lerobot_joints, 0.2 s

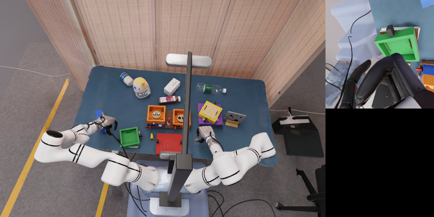R joints 34 -83 6 -123 -39 73 -58, 301 -186 78, -7 47 -88, 99 14 0, 22, tips -16 94 119, -32 113 146, -32 73 91, -46 74 76, -62 80 65. L joints -17 -38 -26 -106 -58 -11 138, 289 349 154, -36 -46 -81, 93 -24 -28, 33, tips 18 89 120, 41 118 147, 35 74 84, 48 75 70, 64 78 60. Camera -183 38 1301, 49 1 -87, 4 -100 1
{"right_j1.pos": 33.5, "right_j2.pos": -82.9, "right_j3.pos": 5.6, "right_j4.pos": -122.6, "right_j5.pos": -38.7, "right_j6.pos": 73.2, "right_j7.pos": -58.2, "right_grip.pos": 23, "right_thumb_x.pos": -16.2, "right_thumb_y.pos": 93.6, "right_thumb_z.pos": 119.5, "right_index_x.pos": -32.4, "right_index_y.pos": 113.2, "right_index_z.pos": 146.0, "right_middle_x.pos": -32.2, "right_middle_y.pos": 73.4, "right_middle_z.pos": 90.8, "right_ring_x.pos": -45.9, "right_ring_y.pos": 74.1, "right_ring_z.pos": 76.3, "right_little_x.pos": -62.1, "right_little_y.pos": 79.9, "right_little_z.pos": 65.5, "left_j1.pos": -16.8, "left_j2.pos": -37.6, "left_j3.pos": -26.1, "left_j4.pos": -106.5, "left_j5.pos": -57.6, "left_j6.pos": -10.7, "left_j7.pos": 137.7, "left_grip.pos": 35, "left_thumb_x.pos": 17.6, "left_thumb_y.pos": 89.2, "left_thumb_z.pos": 119.6, "left_index_x.pos": 41.5, "left_index_y.pos": 118.5, "left_index_z.pos": 147.2, "left_middle_x.pos": 35.4, "left_middle_y.pos": 74.1, "left_middle_z.pos": 84.2, "left_ring_x.pos": 48.4, "left_ring_y.pos": 75.4, "left_ring_z.pos": 69.9, "left_little_x.pos": 64.3, "left_little_y.pos": 78.5, "left_little_z.pos": 60.1}

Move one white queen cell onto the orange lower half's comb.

{"right_j1.pos": 33.5, "right_j2.pos": -82.9, "right_j3.pos": 5.6, "right_j4.pos": -122.6, "right_j5.pos": -38.7, "right_j6.pos": 73.2, "right_j7.pos": -58.2, "right_grip.pos": 30, "right_thumb_x.pos": -16.1, "right_thumb_y.pos": 93.7, "right_thumb_z.pos": 119.2, "right_index_x.pos": -32.4, "right_index_y.pos": 112.8, "right_index_z.pos": 145.9, "right_middle_x.pos": -32.2, "right_middle_y.pos": 73.4, "right_middle_z.pos": 90.8, "right_ring_x.pos": -45.9, "right_ring_y.pos": 74.1, "right_ring_z.pos": 76.3, "right_little_x.pos": -62.1, "right_little_y.pos": 79.9, "right_little_z.pos": 65.5, "left_j1.pos": -16.8, "left_j2.pos": -37.6, "left_j3.pos": -26.1, "left_j4.pos": -106.5, "left_j5.pos": -57.6, "left_j6.pos": -10.7, "left_j7.pos": 137.7, "left_grip.pos": 42, "left_thumb_x.pos": 17.4, "left_thumb_y.pos": 89.4, "left_thumb_z.pos": 119.2, "left_index_x.pos": 41.5, "left_index_y.pos": 118.4, "left_index_z.pos": 147.2, "left_middle_x.pos": 35.4, "left_middle_y.pos": 74.1, "left_middle_z.pos": 84.2, "left_ring_x.pos": 48.4, "left_ring_y.pos": 75.4, "left_ring_z.pos": 69.9, "left_little_x.pos": 64.3, "left_little_y.pos": 78.5, "left_little_z.pos": 60.0}
